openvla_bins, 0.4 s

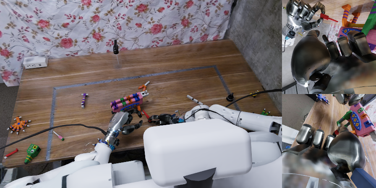R 43 133 1170, -97 -18 15, 0 -64 -77, 11, tips 4 -161 235, 4 -180 236, 9 -149 145, 31 -152 139, 49 -153 126. L 2 120 1101, 86 0 50, -20 -92 34, 14, tips -30 159 223, -29 181 220, -17 158 128, 3 162 122, 21 171 111. Camera 1060, 0 -62 -78

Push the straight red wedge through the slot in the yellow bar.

121 117 136 128 129 129 0 128 128 128 128 128 128 128 128 128 128 128 128 128 128 128 128 128 128 128 128 128 46 128 128 128 128 128 128 128 128 128 128 128 128 128 128 128
